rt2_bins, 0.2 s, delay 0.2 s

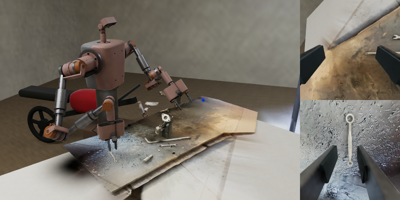R 268 -443 66, 0 2 -100, -69 -72 -1, 30. L 594 -33 225, 68 -27 -68, -68 -57 -45, 78. Camera 941 -1679 865, -32 88 -34, 94 34 0

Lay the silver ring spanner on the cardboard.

0 130 126 125 127 128 128 157 128 128 128 128 128 128 0
